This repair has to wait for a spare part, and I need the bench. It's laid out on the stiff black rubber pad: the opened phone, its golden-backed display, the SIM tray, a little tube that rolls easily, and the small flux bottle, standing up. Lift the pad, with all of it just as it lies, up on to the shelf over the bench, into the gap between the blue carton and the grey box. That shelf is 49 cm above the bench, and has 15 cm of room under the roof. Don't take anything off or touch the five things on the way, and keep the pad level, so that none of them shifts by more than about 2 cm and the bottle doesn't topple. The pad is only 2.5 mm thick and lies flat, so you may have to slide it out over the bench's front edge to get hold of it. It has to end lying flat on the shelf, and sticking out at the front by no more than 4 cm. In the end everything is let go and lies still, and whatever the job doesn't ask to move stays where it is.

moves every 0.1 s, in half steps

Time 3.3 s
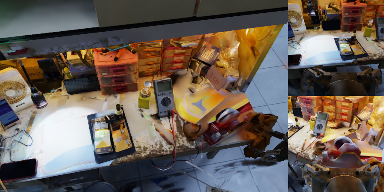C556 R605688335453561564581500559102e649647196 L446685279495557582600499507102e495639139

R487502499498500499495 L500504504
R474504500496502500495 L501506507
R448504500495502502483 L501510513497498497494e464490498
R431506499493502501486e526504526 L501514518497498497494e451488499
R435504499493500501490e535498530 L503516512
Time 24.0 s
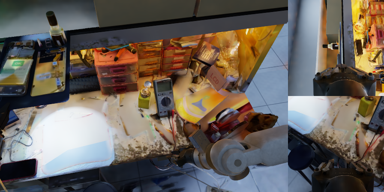C556 R525708325458585530571511570029e647634320 L426600319516500599499600500003e448529200

L490502563
L488502569e462526523
L490502559e467526516
L488500558
L487500566
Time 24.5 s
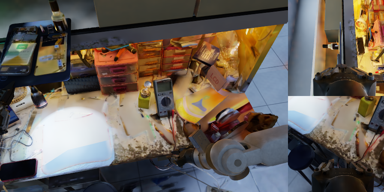C556 R525708325458585530571511570029e647634320 L423601335516500599499600500003e441534206

L489500567
L488500569
L487502571e467532532
L486500568e469532528
L484498567
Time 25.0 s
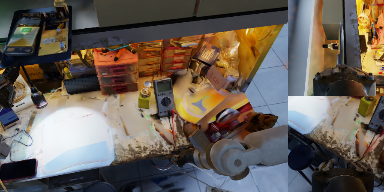C556 R525708325458585530571511570029e647634320 L421601352517500599499600500003e435540215

L485498570
L485500565
L485502565
L487504562e483528540
L491506551e484526532
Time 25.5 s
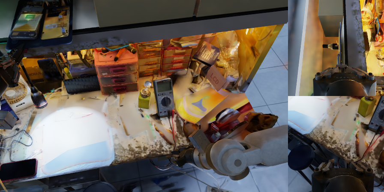C556 R525708325458585530571511570029e647634320 L418602368517500599499600500003e431545227

L490504539
L490508533
L495506528
L495506522
L499502513
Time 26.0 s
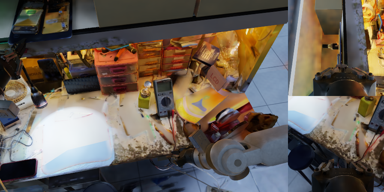C556 R525708325458585530571511570029e647634320 L416604375516500599499600500003e430548233

L499506508
L501508509
L501510509
L499504508
L498506506
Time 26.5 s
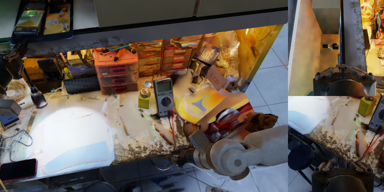C556 R525708325458585530571511570029e647634320 L416606377517500599499600500003e430549235

L499510502
L502508501
L502506501
L500504500
L500504500
L500504500
L500504500
L500504500
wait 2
L500502500500500500516
L500502500500500500516
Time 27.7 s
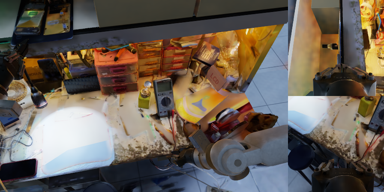C556 R525708325458585530571511570029e647634320 L416606377517500599499600500009e430550236

L500502500500500500513
hold
hold
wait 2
L498500488
L496500479
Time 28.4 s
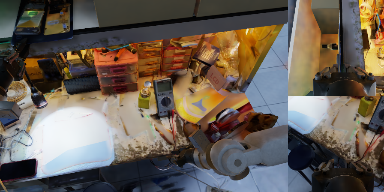C556 R525708325458585530571511570029e647634320 L415607376517500599499600500017e429550235

L493498460
L493496451
L496498464
L499492471
L500486474e496498464
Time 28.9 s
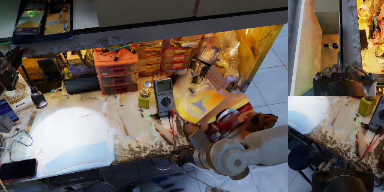C556 R525708325458585530571511570029e647634320 L414606367516500599499600500017e429549227

L498486475e496500464
L498488480
L498492484
L501494487
L501496487
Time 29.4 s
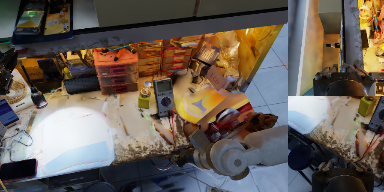C556 R525708325458585530571511570029e647634320 L413603362516500599499600501017e428548221

L502494490
L500496489
L500494489
L499496491
L502498496
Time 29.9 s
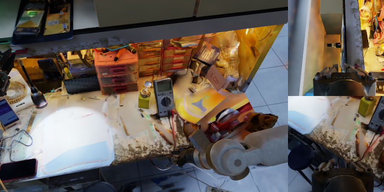C556 R525708325458585530571511570029e647634320 L412602360516500599499600501017e429547219

hold
hold
hold
hold
hold
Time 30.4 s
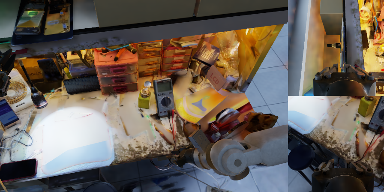C556 R525708325458585530571511570029e647634320 L413602360516500599499600500017e429547218

hold
hold
hold
hold
hold
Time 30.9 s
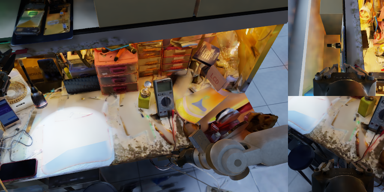C556 R525708325458585530571511570029e647634320 L413602360517500599499600500017e429547218

hold
hold
hold
hold
hold
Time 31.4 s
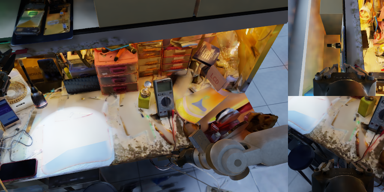C556 R525708325458585530571511570029e647634320 L413602360517500599499600500017e429547218

done
